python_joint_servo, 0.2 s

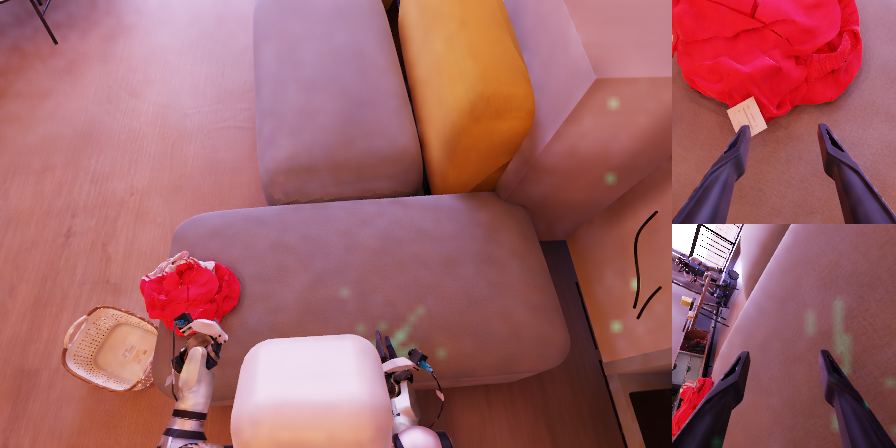R joints 11 -6 1 6 59 10 -2, 251 -174 62, 96 8 -27, -18 -58 -80, 43. L joints -9 30 -9 -4 -45 39 38, 297 271 100, 64 21 -73, 49 -85 19, 43. Camera 61 -43 1120, 44 -2 -90, -6 -100 0
right.servo_j([0.186, -0.113, 0.018, 0.096, 1.036, 0.171, -0.040])
right.gripper.move(0.043)
left.servo_j([-0.149, 0.518, -0.150, -0.072, -0.785, 0.682, 0.664])
left.gripper.move(0.043)

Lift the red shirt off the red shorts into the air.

left.servo_j([-0.363, 0.600, -0.203, 0.111, -0.678, 0.643, 0.910])
